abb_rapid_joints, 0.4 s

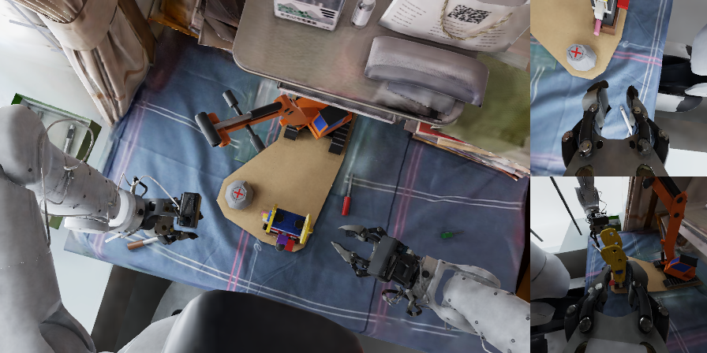R joints 45 -35 -89 -121 -30 -13 -46, 289 -114 278, 19 96 -20, 98 -20 -4, 24. L joints -24 -64 93 -114 17 5 38, 240 180 105, 7 -68 -73, -98 -18 7, 29. Camera 218 8 1192, 16 4 -99, 27 -96 0
T_ROB_R: MoveAbsJ [45.1,-35.3,-89.0,-121.1,-30.1,-13.3,-45.9], vmax, fine, tool0;
T_ROB_R: g_MoveTo 24.0;
T_ROB_L: MoveAbsJ [-24.3,-64.0,93.1,-114.3,16.6,5.4,38.1], vmax, fine, tool0;
T_ROB_L: g_MoveTo 28.8;

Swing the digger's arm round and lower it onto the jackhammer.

T_ROB_R: MoveAbsJ [54.7,-36.2,-88.7,-132.2,-19.7,-4.6,-35.4], vmax, fine, tool0;
T_ROB_R: g_MoveTo 24.4;
T_ROB_L: MoveAbsJ [-22.7,-60.9,97.7,-117.4,14.8,11.4,35.9], vmax, fine, tool0;
T_ROB_L: g_MoveTo 32.7;
